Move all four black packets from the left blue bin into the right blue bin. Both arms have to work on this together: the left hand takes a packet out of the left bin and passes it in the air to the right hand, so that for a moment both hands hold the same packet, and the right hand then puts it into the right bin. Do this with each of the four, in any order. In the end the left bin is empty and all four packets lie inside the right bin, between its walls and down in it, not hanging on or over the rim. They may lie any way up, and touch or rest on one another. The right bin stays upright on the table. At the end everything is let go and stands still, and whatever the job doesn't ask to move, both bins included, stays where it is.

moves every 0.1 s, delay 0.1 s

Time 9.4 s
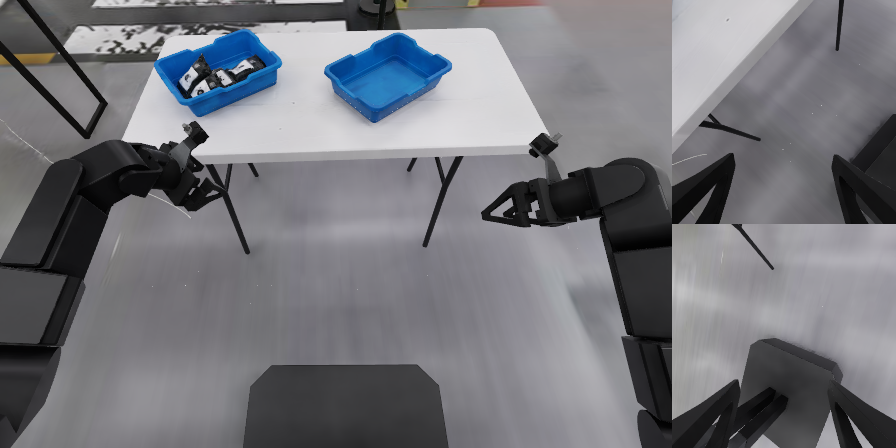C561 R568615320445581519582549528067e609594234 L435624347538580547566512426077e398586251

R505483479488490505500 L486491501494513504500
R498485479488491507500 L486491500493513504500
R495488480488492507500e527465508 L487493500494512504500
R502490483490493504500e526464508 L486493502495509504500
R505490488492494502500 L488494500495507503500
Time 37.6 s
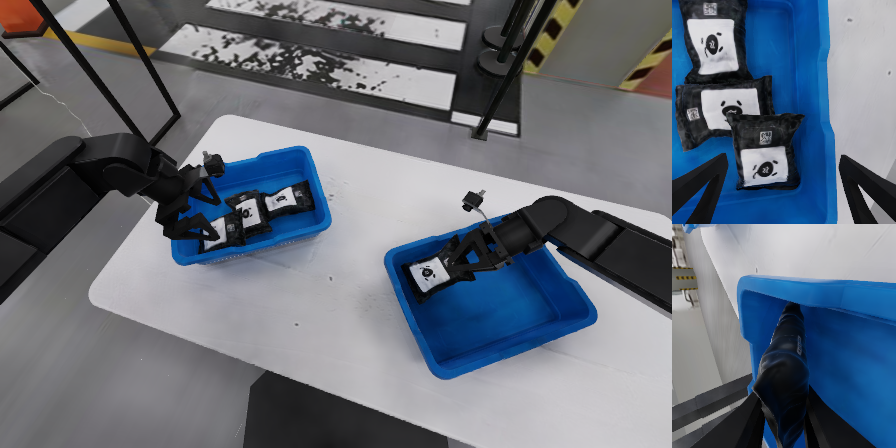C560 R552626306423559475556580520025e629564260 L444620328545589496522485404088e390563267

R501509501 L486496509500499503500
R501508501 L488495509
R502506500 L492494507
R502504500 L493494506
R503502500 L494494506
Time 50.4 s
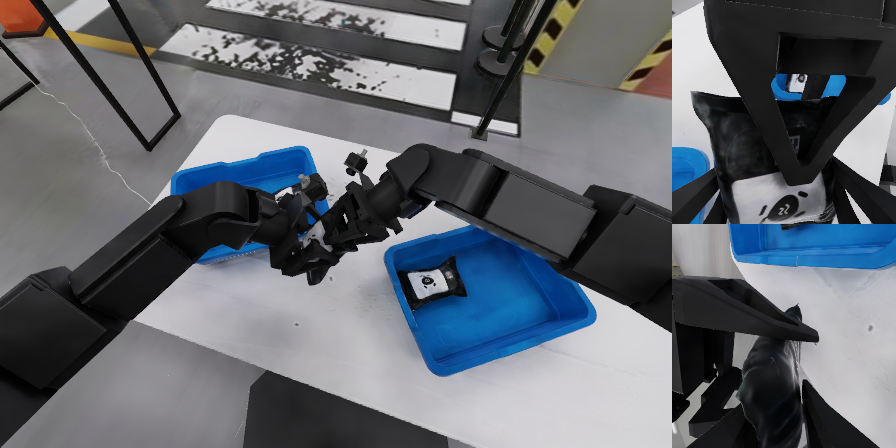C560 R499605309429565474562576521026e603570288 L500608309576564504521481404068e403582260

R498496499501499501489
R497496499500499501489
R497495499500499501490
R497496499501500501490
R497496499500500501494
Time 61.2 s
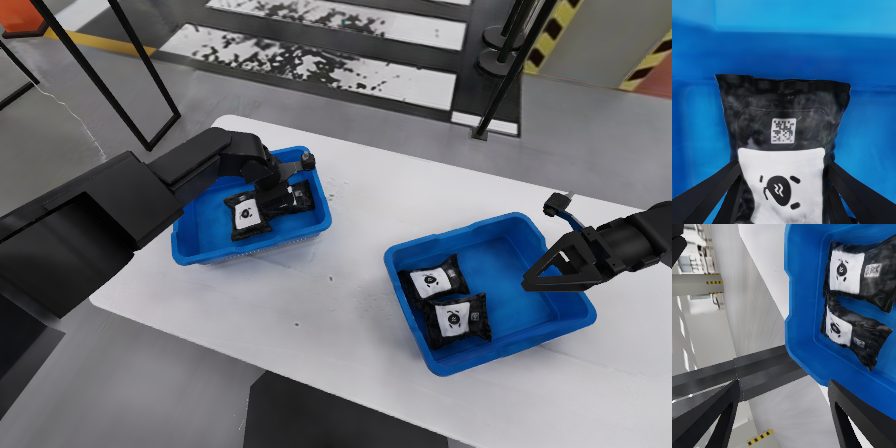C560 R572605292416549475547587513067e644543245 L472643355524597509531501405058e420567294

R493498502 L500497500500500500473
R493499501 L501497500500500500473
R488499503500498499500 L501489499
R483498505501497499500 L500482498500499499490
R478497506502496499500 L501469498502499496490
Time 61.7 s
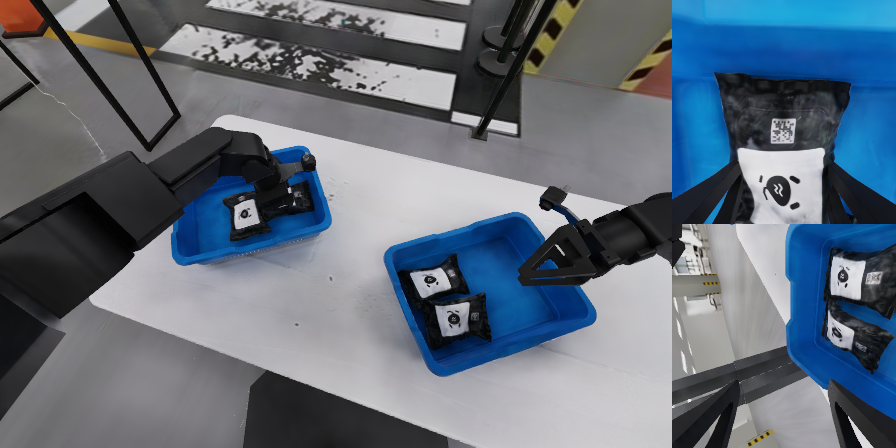C560 R569604295417550475549586513067e644543246 L473642353522597508531501405057e419567294

R478498505501496499500 L496459499503499496490
R484498502 L492469502503499498490
R480499503500497499500 L497471498504498495490
R474499506500496497500 L502467490504497493490
R465494509502494499500 L502459487505498492490
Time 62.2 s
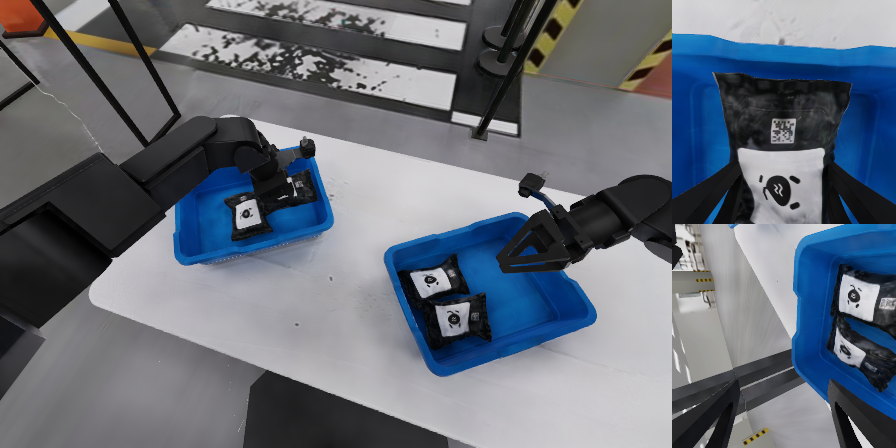C560 R562602299420553474551585516067e641548251 L475630351528595510533500406057e413567290

R474496504501495500500 L500469492504499494490
R476498504501495499500 L506476488505498493490
R473499507500496497500 L512479479505496491490
R465494510501495498500 L516478470505498489490
R474496505501495499500 L511480480504499492490
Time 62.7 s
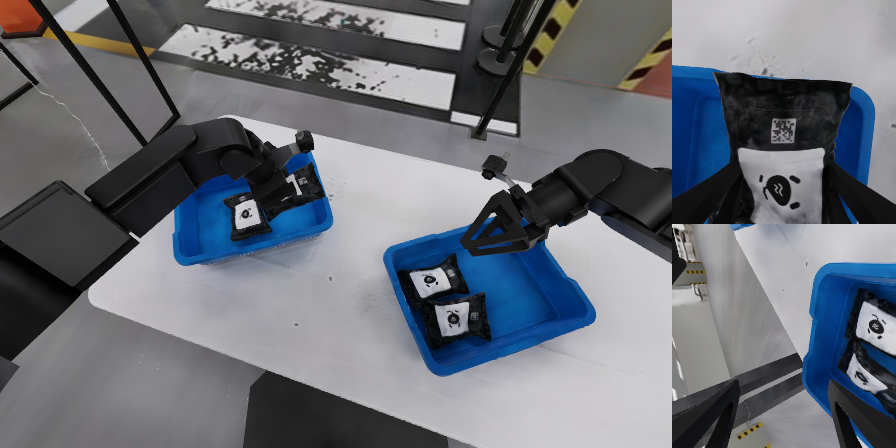C560 R549599305423556470553583520067e636554260 L480620343540590518538502408057e406570280

R476497505501495499500 L510482482504498493490
R474500507501496497500e485502526 L512483479505496491490
R467496510501495498500e481502532 L516486469505497490490e495517468
R477497506500496498500 L510489477504499494490e497513476
R477499507501496498500 L513487481505498493490
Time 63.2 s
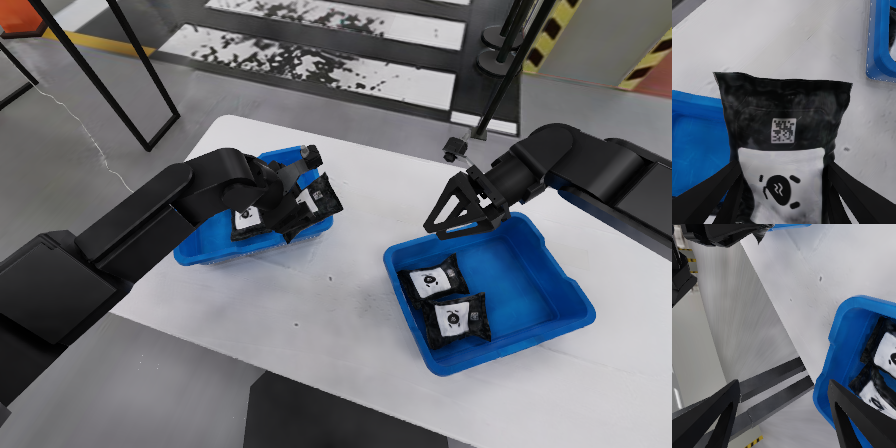C560 R536596309426559467553581525067e628556272 L489615330552582525543500410057e404577269

R475501509501496496500 L517484481507496491490
R467497512501496498500 L523483470505498489490
R477499509500497498500e483495525 L518488475503500492490
R481503510500498497500e484492525 L519484481505499491490
R479502513500498496500 L519483480506496490490
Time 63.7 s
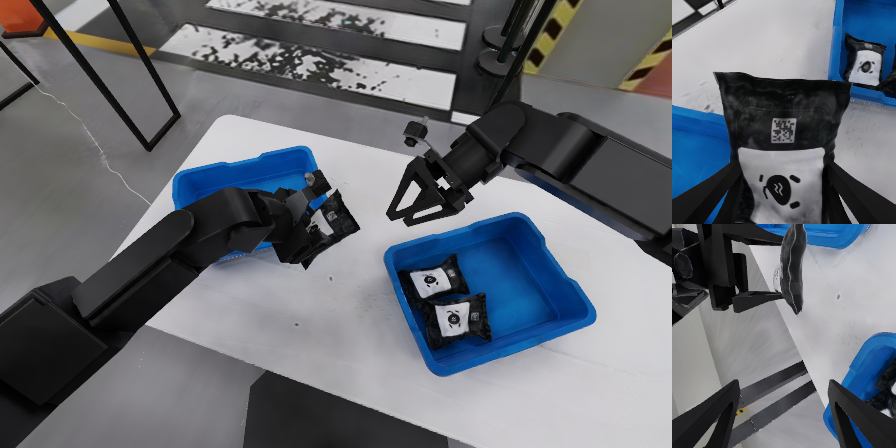C560 R524593313430562464554579531067e619558283 L496612320560572533548501412057e405584257

R471500515500497496500 L525485468504497489490
R476501510500497497500 L521487476503499492490
R484512498 L513487488502501495490
R489523488e494503503 L506490496
R488524482e494504501 L504490497
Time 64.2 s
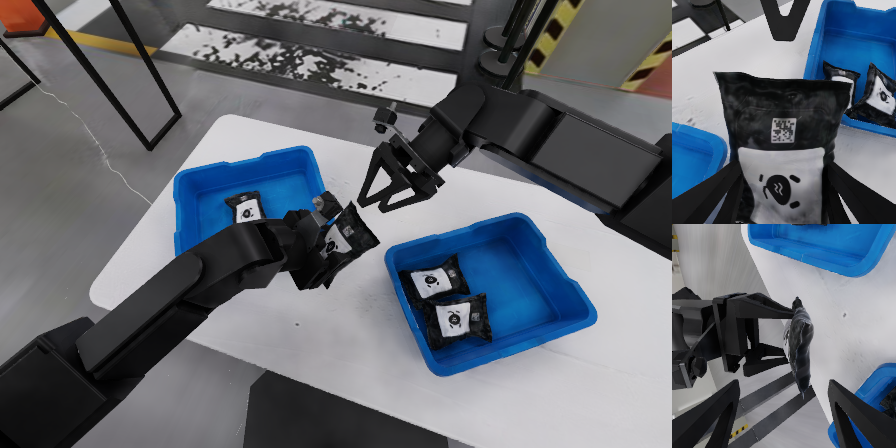C560 R514593317433565464555576534067e612557291 L504610310567563539551499414057e407589248

R492519483497498498500 L505491497
R490513486 L505493497
R488514485 L504495497
R489515484 L503495497
R491514486 L503495497
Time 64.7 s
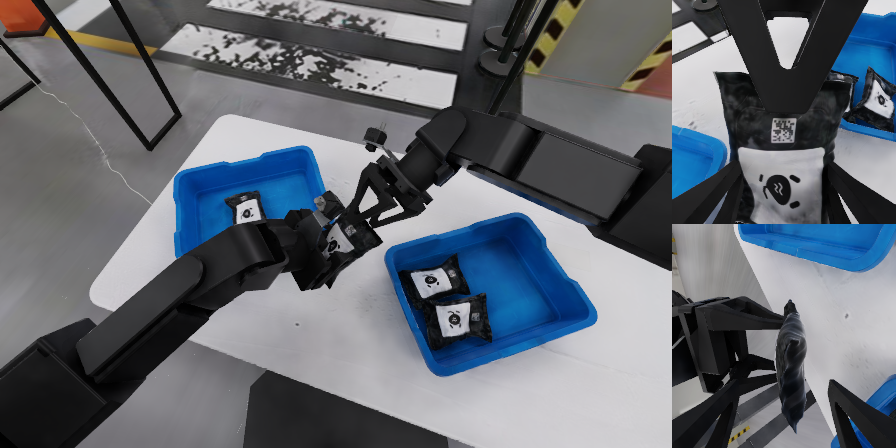C560 R511598314433565463556576533067e610558292 L504608310567563540551500414057e408590248

R492512488 L503494498
R492511488 L503494498
R492511488 L504494498
R492512487 L504495498
R494510488 L503496498
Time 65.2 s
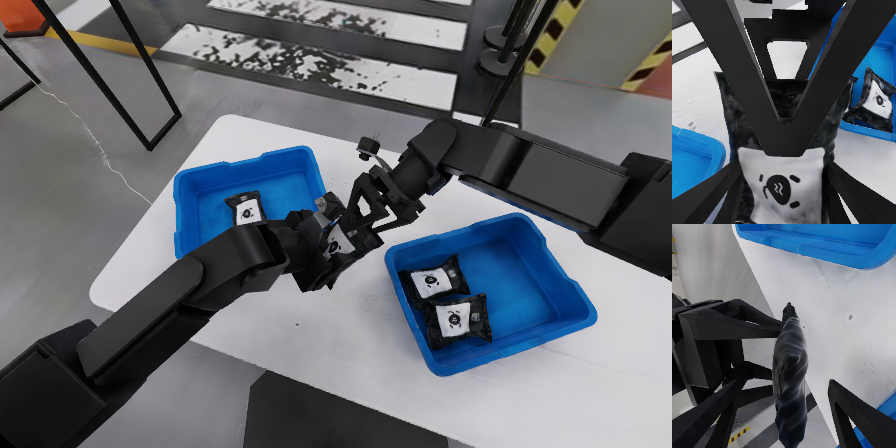C560 R508601312433565463556576532067e609560292 L505608309567562540551500414057e408590248

R495508490 L501497499
R497507492 L500498499
R497507492
R497507493
R497507492
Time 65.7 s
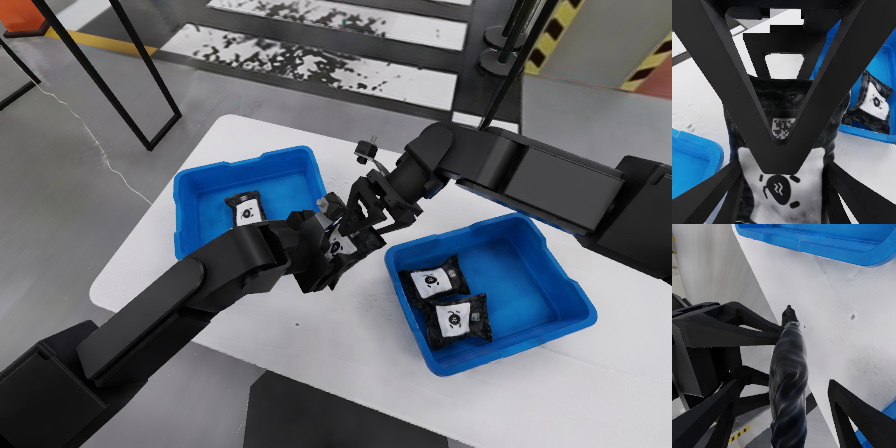C560 R508602311434565463556576532067e608561292 L506607309568562540551500414057e408590248

R497504494
R499502497
hold
R499502499500500500494
R499503499500500500494
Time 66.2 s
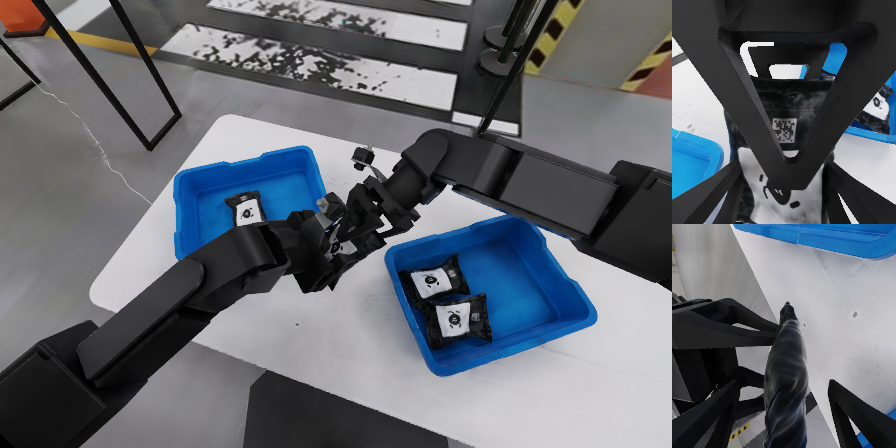C560 R507603309434565462556576532066e607562291 L506607309568562540551500414057e408590248

R499502499500500500489
R500501501500501500489
R501500501500501500489
R501500501500500500489
R501499501500500500489
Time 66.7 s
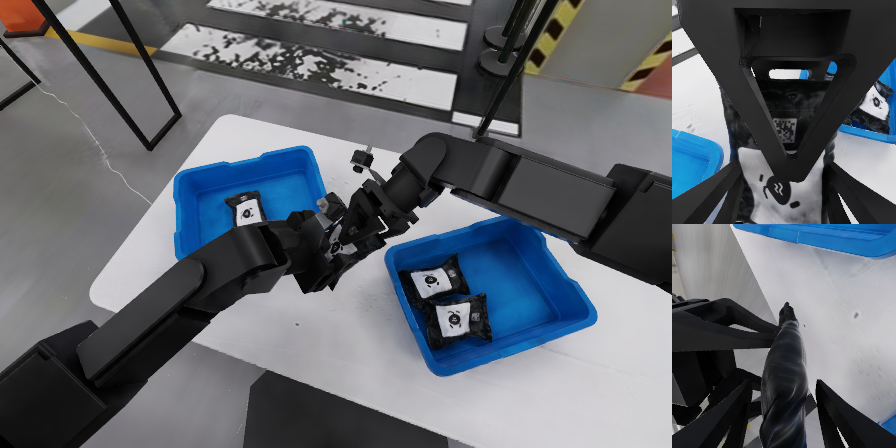C560 R506604308434565462556576533045e607562291 L506607309568562540551500414057e408590248

R501500502500501500489
R501500502500500500489
R501499501500500500489
R500498500500500500489
R500498500500500500489
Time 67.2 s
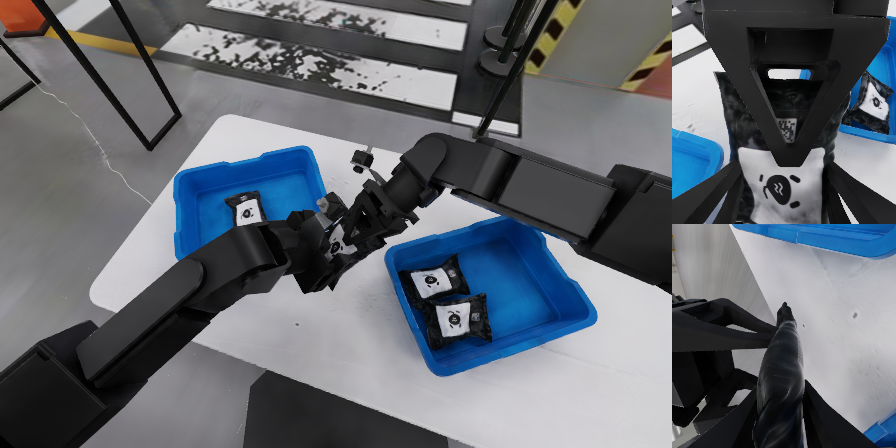C560 R507605309434565462556576533026e607562291 L506607309568562540551500414057e408590248

R500498500500500500489
R500498500500500500494
R500498500500500500494
R500499501500500500494 L500499501500500500533
R500499501500500500505 L500499500500500500533
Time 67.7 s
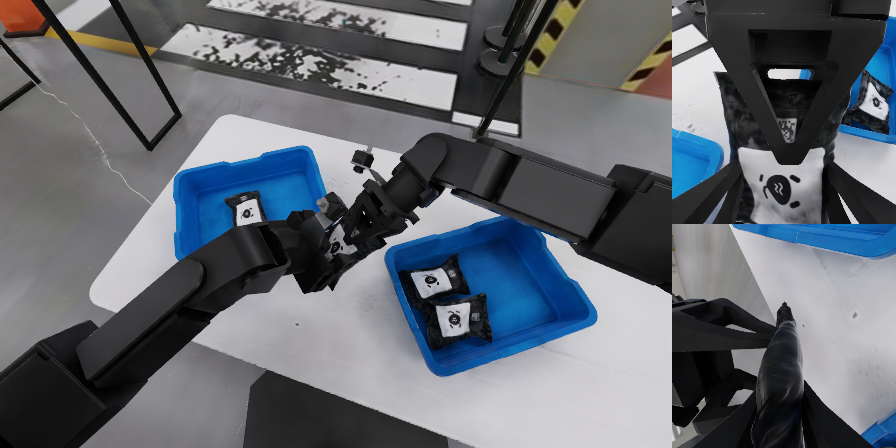C560 R507605309434565462556576533023e607562291 L506607309568562540551500414060e408590248

R499498500 L500499501500499500527
R499498500500500500504 L500499500500500500507
R499498500
R499498500
R499498500
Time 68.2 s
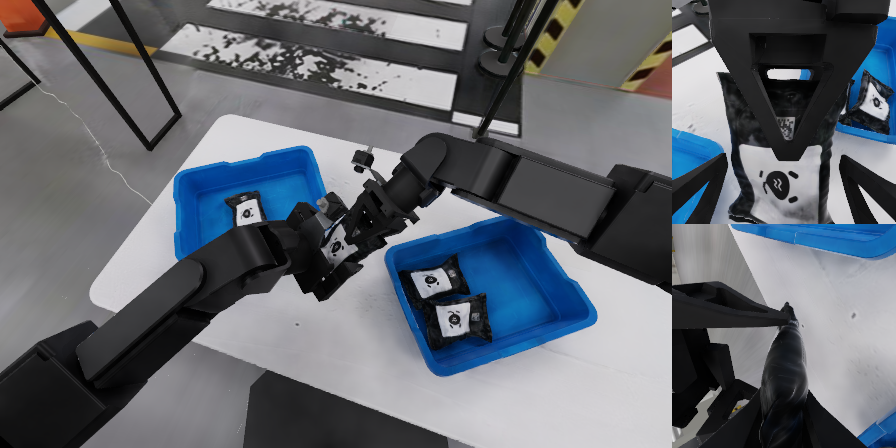C560 R507605309434565462556576533020e608562291 L506607309567562540551500414088e408590247

R500498500
R513498506 L488491497499498500500
R526498512 L476483493498496501500
R536501519500503498500 L468475490499496501500
R529503519499505497500 L475482496
R528500513500505498500 L480492505499494502500
R533497507501504498500 L480500510495490502500
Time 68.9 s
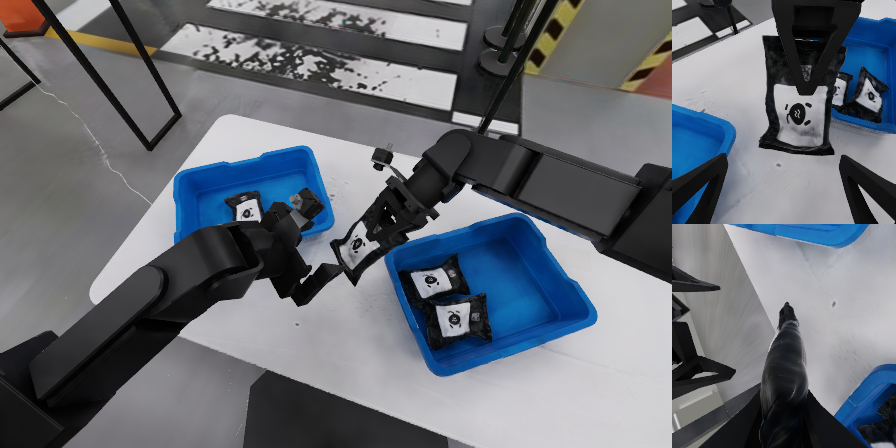C560 R516605311435565461556576533020e613559288 L497602306564564542556498417088e403587244

R542498506501505497500 L480499511495489502500
R544499503501505497500 L482500512495489502500
R538497499502504497500 L483501514496488501500
R536498495501503497500 L485502514495488501500
R538498495501504497500 L487503514494489502500
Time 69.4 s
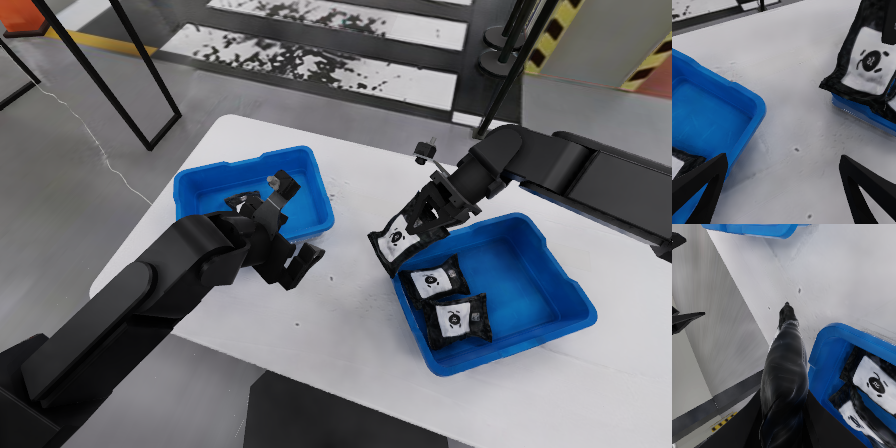C560 R534606314436570467562572531019e624553281 L488604311552571547571493430088e403587242

R539499496501504497500 L486503516495488502500
R538499495501504497500 L485503518496488502500
R538499496501504497500 L484503518496488502500
R538498495501504497500 L483502520496487502500
R539499497501505497500 L483500521497488502500
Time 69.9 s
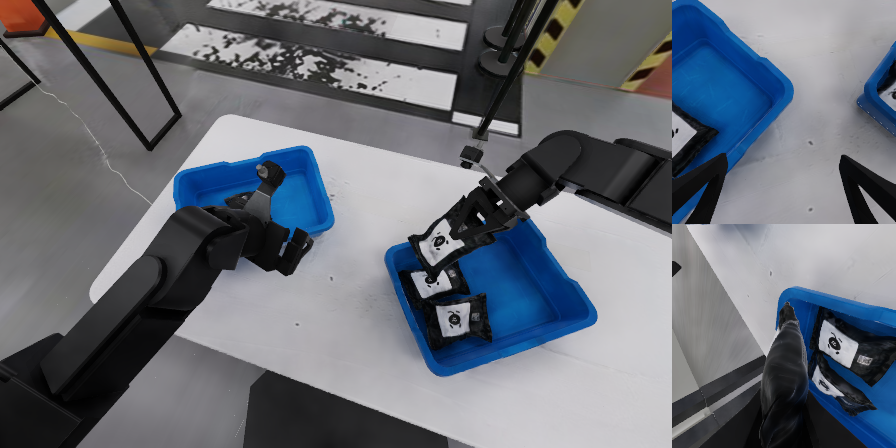C560 R551606312438574472567568530019e633546272 L481608316540579546584488448088e407590242

R539499496501504497500 L484499522497488502500
R540500497500505497500 L483500522496487503500
R540500498500505496500 L485500522496488502500
R543503500501506496500 L485500522497488502500
R544505501501506496500 L482501522496487503500e501495519
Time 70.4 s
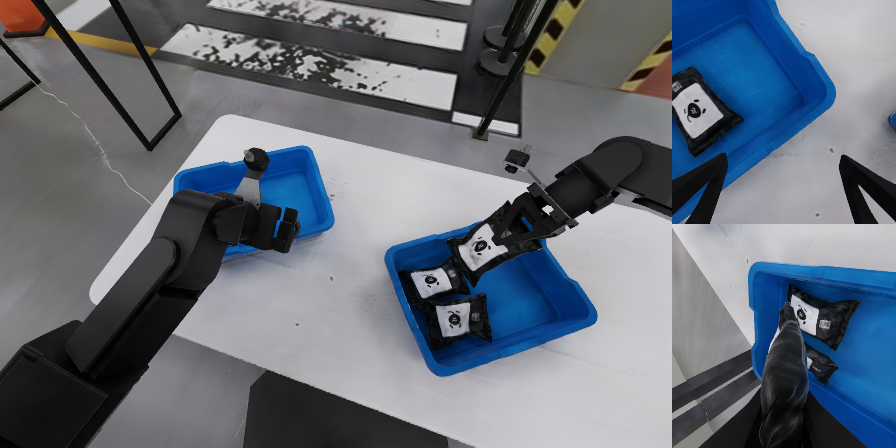C560 R568606309440576476571564529019e640539263 L474612323527585545594487468088e411592246

R545507501500507495500 L484500520496488502500e499493521
R537518504501506495500 L483501521496488503500
R530528507501506495500 L479505520494486504500
R523526504499505496500 L485503518495489503500
R509524504499503498500 L486500522496488502500e499489526
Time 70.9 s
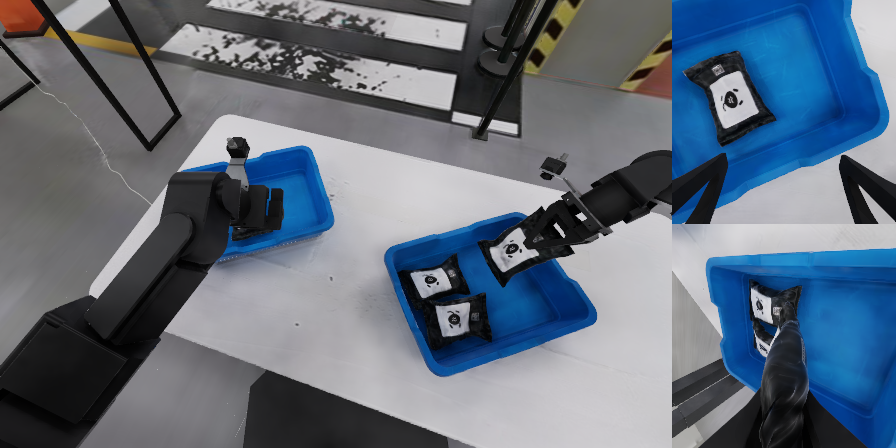C560 R583612311443580482576560525019e642537258 L466615330513591539599489492088e412591253

R501525505 L480503524494484503500e497486531
R496525503 L477503525493486505500
R497522502 L476504521494487505500
R500517502 L481504517496489504500
R503511500 L491500512498494502500e493484519
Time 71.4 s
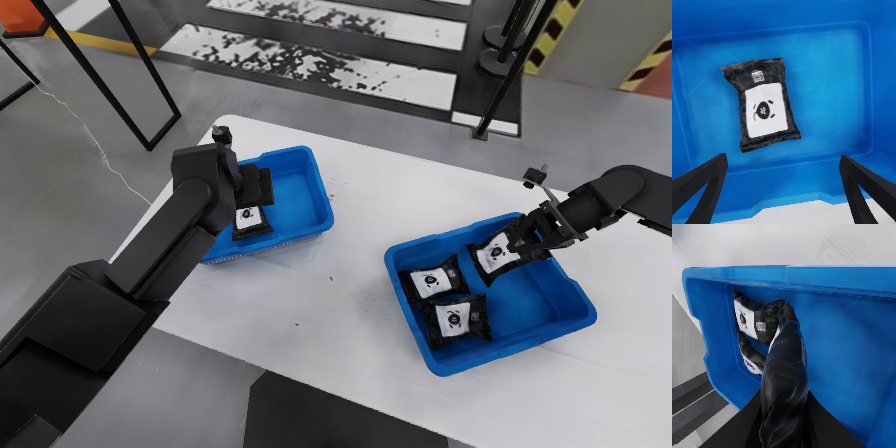C560 R581622314443580483577560524019e639543262 L457619338501595530598494517088e414588264

R503510499 L495498511498495501500e491481521
R502511500 L488496512498496503500
R501512500 L479497513499494504500
R501510499 L482498510499494503500e489482515
R503509499 L484496510499494503500e488479517
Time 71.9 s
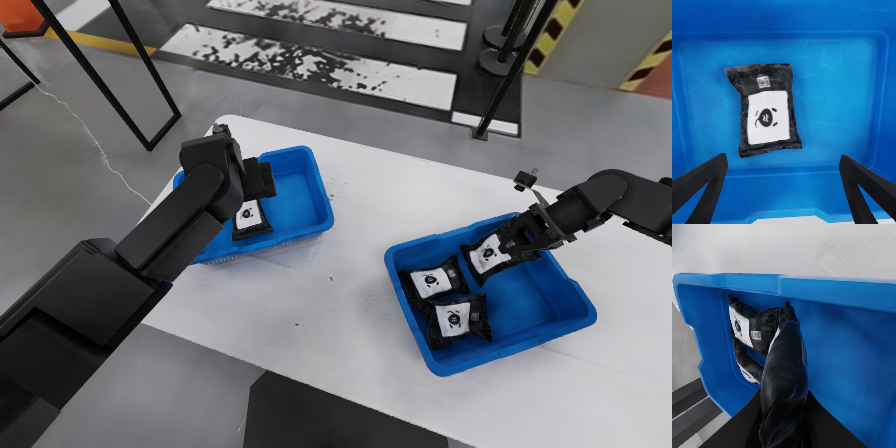C560 R579625315443580483577560524019e638545264 L457621340499597525596494526088e413584270

R503509499 L481493512499496505500
R502510499 L483495511499495503500
R502509498 L487497508500496502500
R504506499 L490496507501498502500e491484511
R505504499 L493494506e491484511
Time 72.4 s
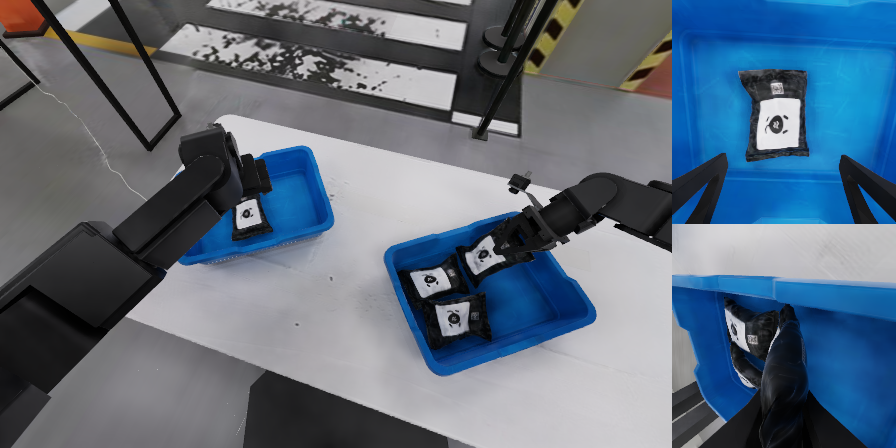C560 R578627315443580483577560524019e637547265 L454622342496598521595497532088e412580275

R506504499 L488490507502500504500
R505504499 L488491506502499502500
R505503499 L490492506
R503502498 L492493505
R502501498 L496495503
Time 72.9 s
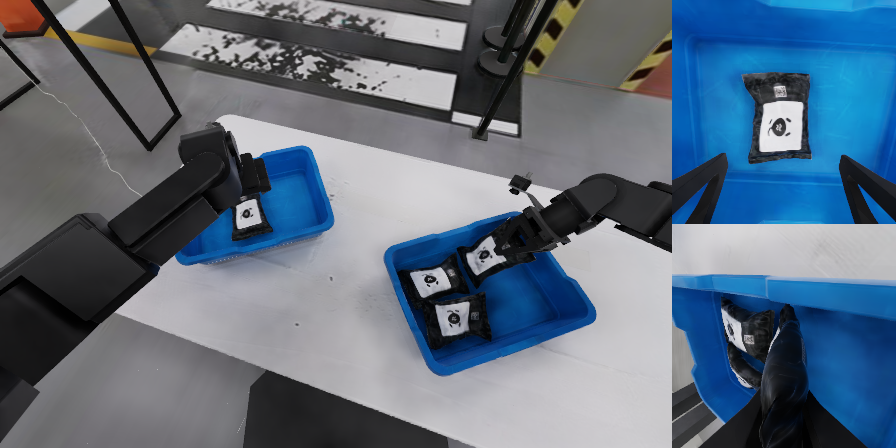C560 R579628315443581483577559524019e637547265 L452621343494597522595499532088e410577277

R502501499 L499496502
L499498500
hold
hold
hold
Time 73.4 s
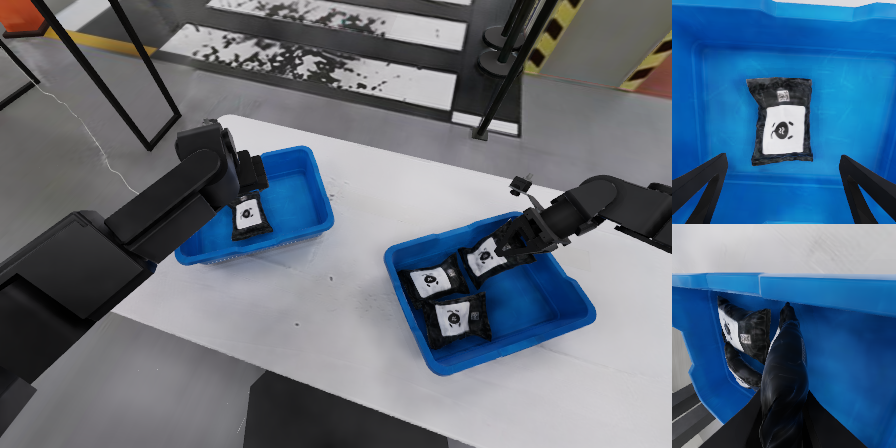C560 R579629315444581483578559523019e637547264 L452621344493597522595499532088e409576277

hold
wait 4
R500498500500501499540 L500503501
R501497500500501500540 L500506502
R510487502500499501536 L499513502
R520480506500500500516 L500520502498498499500e502498504
